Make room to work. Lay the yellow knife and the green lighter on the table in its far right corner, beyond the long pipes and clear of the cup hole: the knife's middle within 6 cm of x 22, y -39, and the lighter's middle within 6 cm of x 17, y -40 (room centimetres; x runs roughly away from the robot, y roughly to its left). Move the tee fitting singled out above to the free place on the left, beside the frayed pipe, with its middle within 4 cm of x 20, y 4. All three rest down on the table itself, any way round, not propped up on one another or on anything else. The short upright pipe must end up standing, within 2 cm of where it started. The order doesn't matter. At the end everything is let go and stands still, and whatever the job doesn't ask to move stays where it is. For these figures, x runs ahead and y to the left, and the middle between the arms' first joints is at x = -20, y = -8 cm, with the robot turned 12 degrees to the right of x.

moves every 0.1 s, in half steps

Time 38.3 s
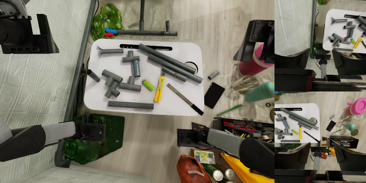C577 R584603299503588547600500494087 L420604310501588547600500498087

L518512497500508500460
L536524493498514501460
L557536487498526501476
L569532485502532501500
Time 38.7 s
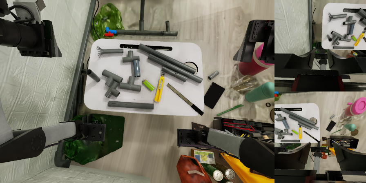C577 R584603299503588547600500494087 L426611308505591542599499490047

L571528485507536502500
L571528487509540502500
L570532489506544500500
L570534491506548500500
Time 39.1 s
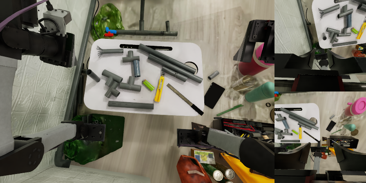C577 R584603299503588547600500494087 L437618305512591539595500470047

L575532492506552498500
L579532491506554498500
L578530489505556496500
L576530488505556496500
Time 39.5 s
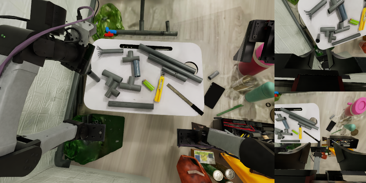C577 R584603299503588547600500494087 L447624304519592534586501449047

L575530486505556494500
L575530486503556495500
L575532486503556495500
L576534488501558498500
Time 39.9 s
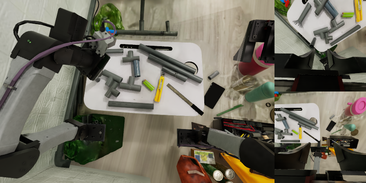C577 R584603299503588547600500494087 L458630301528592527567501426047

L578542487499558498500
L578546487498558499500
L577546485498558499500
L576544483498558499500
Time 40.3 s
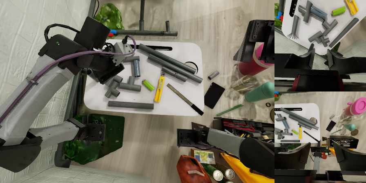C577 R584603299503588547600500494087 L468636299531593519547502412047

L580546482498558499500
L580548480498556499500
L582550479498556499500
L579550478498554499500
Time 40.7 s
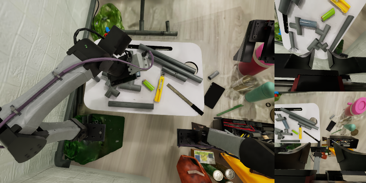C577 R584603299503588547600500494087 L481644297533594508519502402047

L577554479497552497500
L575556479495550497500
L565560480495544497500
L553560482495538497500
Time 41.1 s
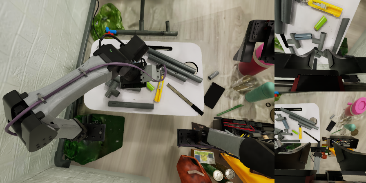C577 R584603299503588547600500494087 L491653295532595500496501400047

L542550485497532497500
L528546487497524497500
L519540488497518497500
L512538486495512497500
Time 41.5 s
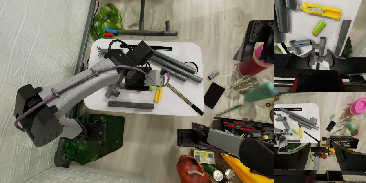C577 R584603299503588547600500494087 L494660295532595498487502401047

L510532486494510495500
L510528486494510495500
L508526485493510498500
L508526485493508498500
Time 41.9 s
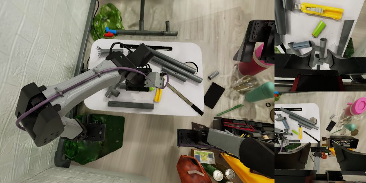C577 R584603299503588547600500494087 L495663295532595498486503401047

L506528484493508498500
L505528482491506498500
L506522484491506498500
L507514483491506498500
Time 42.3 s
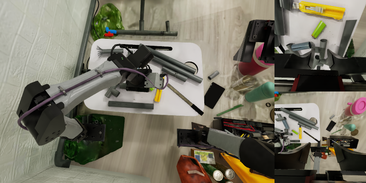C577 R584603299503588547600500494087 L495665295532595498486503401047

L506512484491506498500
L505510482491506498500
L505510482491506498500
L503510482491506498500
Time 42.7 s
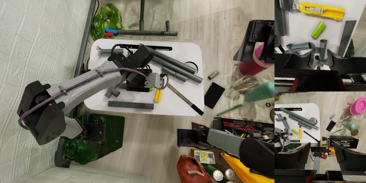C577 R584603299503588547600500494087 L496665295533594497485502401047

L504510484494506500500
L500506487496504499500
L500504492
L499502496
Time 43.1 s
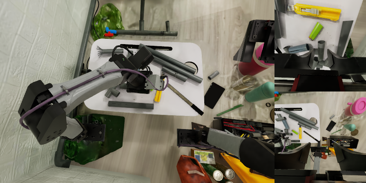C577 R584603299503588547600500494087 L496667293533594494483500401047

hold
hold
hold
L501512502
L502524501
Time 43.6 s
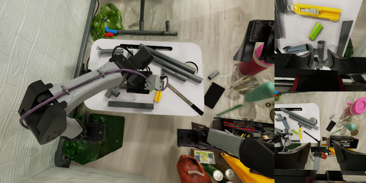C577 R584603299503588547600500494087 L496667293533594494483500401047

L502526501
L505526503500498500500
L506522505
L506520505
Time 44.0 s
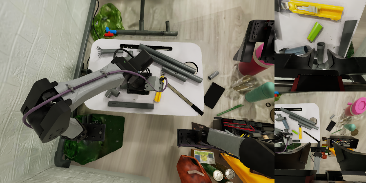C577 R584603299503588547600500494087 L496671293533594494483499401047

L505520503
L505518503
L504518501
L502516501
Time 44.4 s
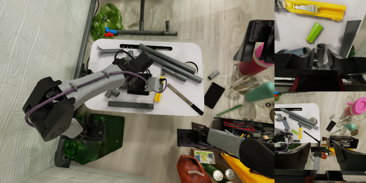C577 R584603299503588547600500494087 L496674293533594494483500402047

L502512501
L503506503
L502504501
hold
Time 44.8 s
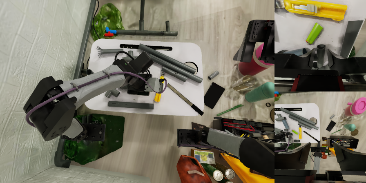C577 R584603299503588547600500494087 L496675293533594494483500402047

hold
hold
L500502500500496500460
L500502500500496500460
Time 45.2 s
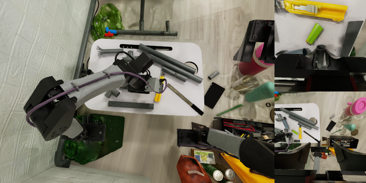C577 R584603299503588547600500494087 L496675293534594494483500402031

L498502501500496500469
L500500500500498500469
L498500501500498500469
L496476493
L493450485
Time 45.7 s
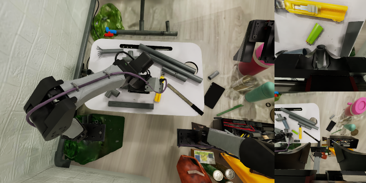C577 R584603299503588547600500494087 L496675293534594494484500401031

L493412485
L495374491
L499384502
L499414502
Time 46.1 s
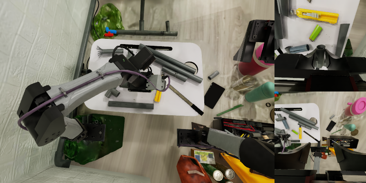C577 R584603299503588547600500494087 L498664292535593495484501401031

L488456493
L485472492
L493470498
L496470501
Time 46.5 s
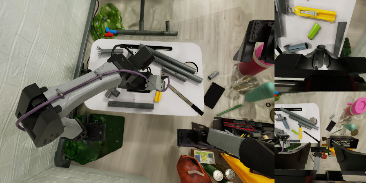C577 R584603299503588547600500494087 L496663291533594493484498401031

L499470504
L502472506505500496490
L502482506
L499494504
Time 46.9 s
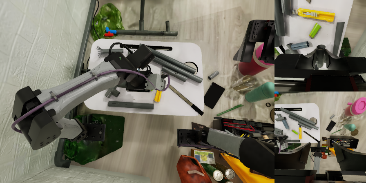C577 R584603299503588547600500494087 L496659291534594495484500401031

hold
L499504502
L499502504
L499502502
L501502502
L501502502
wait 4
L496502520
L491500540
L483500560500498500490
L471508569
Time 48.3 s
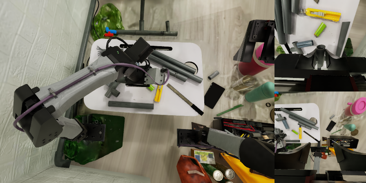C577 R584603299503588547600500494087 L496657296536593498486503401031

L459514565495498504490
L454514556493500504490
L450512549492502502490
L447510545492502500490
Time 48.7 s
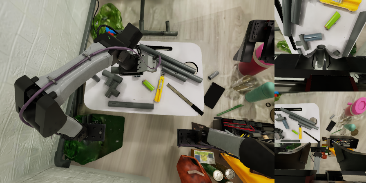C577 R584603299503588547600500494087 L487657310534594501491505400031

L443510538492502500490
L441512534491502498490
L440514531491504498490
L442516530489504497490
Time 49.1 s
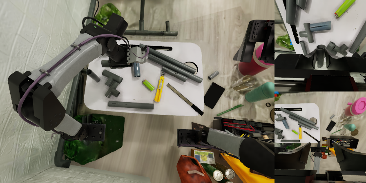C577 R584603299503588547600500494087 L476656318533594503495505400031

L465516517489506497490
L471522513491506497490
L476526509491506497490
L474528510490504495490
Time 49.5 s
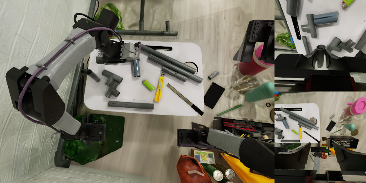C577 R584603299503588547600500494087 L470657323532595503495505400031

L479526506490504495490
L492530500490504495490
L503534495490506495490
L504540493490504495490
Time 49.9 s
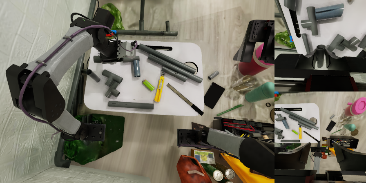C577 R584603299503588547600500494087 L467659324531595503495504400031

L503542495492504494490
L503538495492502494490
L503542491492502494490
L503546489490502495490
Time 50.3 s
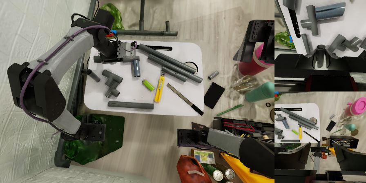C577 R584603299503588547600500494087 L466660325531595502494504400031

L504550486490502495490
L505546488490502495490
L505540488490502495490
L505534488490502495490
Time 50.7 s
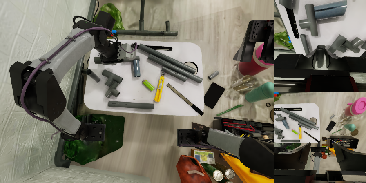C577 R584603299503588547600500494087 L466663325531595502494504400031

L505532488490502495490
L504532486490502495490
L504532486490502495490
L502528487492502494490
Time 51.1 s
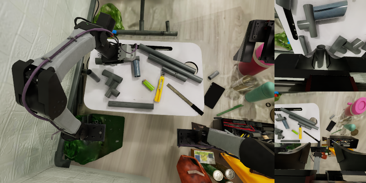C577 R584603299503588547600500494087 L467665324532595501494503400031

L502516493494502495490
L502504499
hold
hold
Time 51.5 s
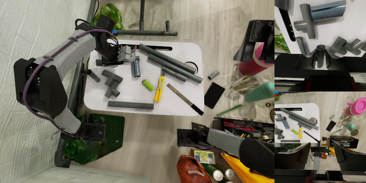C577 R584603299503588547600500494087 L467667323534594498493500400031

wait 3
L498510501
L498520499
L497526497501498502490
L496530495
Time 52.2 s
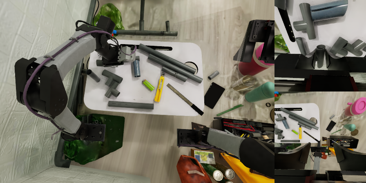C577 R584603299503588547600500494087 L467669323535594498493501400031

L497528497
L498526499
L497522497
L497522497
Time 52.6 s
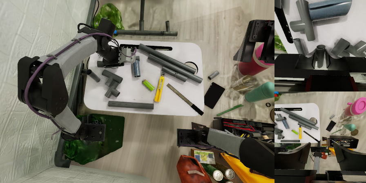C577 R584603299503588547600500494087 L467672324535594498493501400031

L497522497
L497520497
L496516495
L496510495
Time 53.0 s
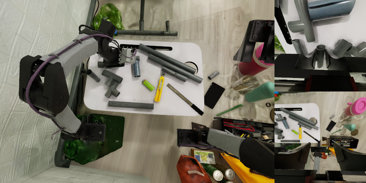C577 R584603299503588547600500494087 L467674324535594499493501400031

L496508495
L496508493
L496508493
L496506493
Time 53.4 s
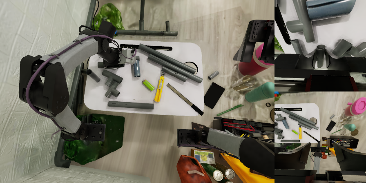C577 R584603299503588547600500494087 L467675323535594498493501400031

L497502497
hold
hold
L498500501499498502524
L498500501499498502524
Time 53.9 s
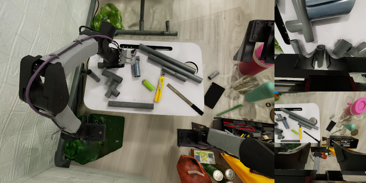C577 R584603299503588547600500494087 L467675323534594498493500400043

L498496501499500502521
L498494501
R484514501498502501460 L498472501
R469526501498502501460 L498450501
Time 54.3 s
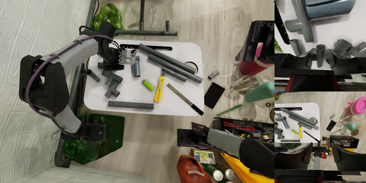C577 R582605299502589545600501495059 L467674323534594498494500400054

R454536501498504501473 L498420501500494500500
R453528504504506499500 L497398503502488499500
R462516505508510498500 L495394497502486499500
R461520508507512496500 L483384493501474498500
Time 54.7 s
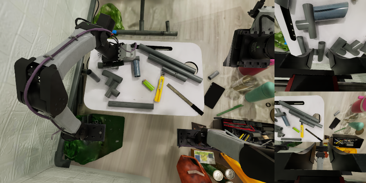C577 R574612299500591541600502496044 L467665324534594499498499400054

R455528510505514496500 L473382487501464498500
R467522508506512498500 L473406485501468498500
R466524510506514498500 L464410484501462498500
R462526512508516498500 L459412481501456498500
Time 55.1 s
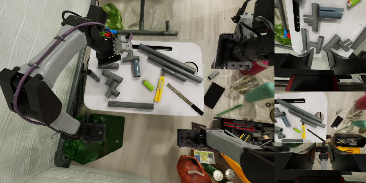C577 R567619299501592538600501494044 L464655323535593504515498401054

R444534509504514499500 L449408484503450497500
R442538509504516499500 L447404485505446496500
R445540511504518499500 L447406485507446496500
R445544512502520499500 L447412485507446496500
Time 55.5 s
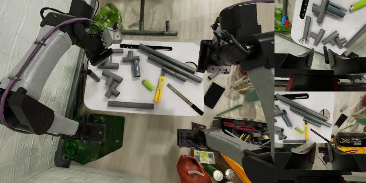C577 R556626298502593535600501492044 L456645321534593513540498408054

R443546513500520500500 L447416483507446496500
R443550517500520500500 L449418484507444496500
R442556515498518499500 L449418484507444496500
R442558515496518499500 L449416484509444495500
